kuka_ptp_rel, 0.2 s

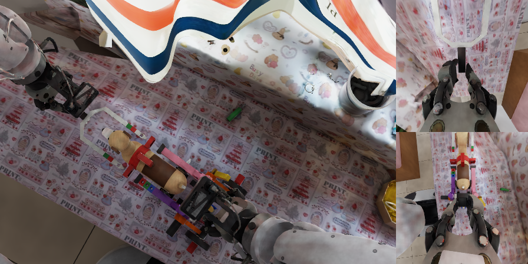R joints 33 -77 -55 -124 12 12 -10, 264 71 188, 10 72 -68, 99 -15 -1, 21. L joints -36 -47 98 -85 58 -22 35, 316 436 102, -5 -31 -95, -99 16 0, 16. Camera 202 52 1030, 20 11 -97, 46 -89 0

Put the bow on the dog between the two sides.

R: GRIP(0.0)
L: PTP_REL {A1 -0.26, A2 -0.03, A3 -0.02, A4 -0.76, A5 -0.20, A6 0.17, A7 -0.55}
L: GRIP(0.0)
